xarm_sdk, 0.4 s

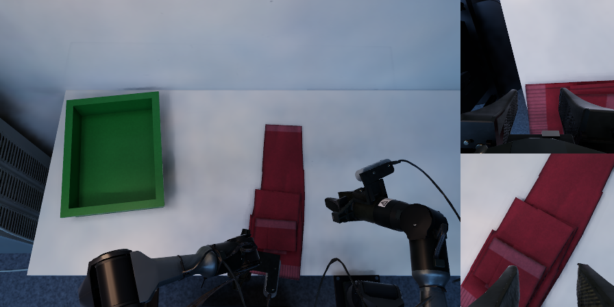R 211 -208 229, 38 45 -81, 41 -87 -29, 34. L 86 13 79, 0 0 -100, 98 -20 0, 43. Camera 7 42 1063, 36 -1 -93, -2 -100 0
right.set_servo_cartesian([211.3, -208.2, 229.1, -160.5, -31.2, 15.1])
right.set_gripper_position(289)
left.set_servo_cartesian([86.5, 12.9, 79.4, 179.8, -0.2, 78.8])
left.set_gripper_position(364)

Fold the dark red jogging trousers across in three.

right.set_servo_cartesian([211.4, -208.3, 229.2, -160.5, -31.3, 15.0])
right.set_gripper_position(291)
left.set_servo_cartesian([78.3, -12.2, 54.6, 180.2, -0.1, 80.1])
left.set_gripper_position(372)
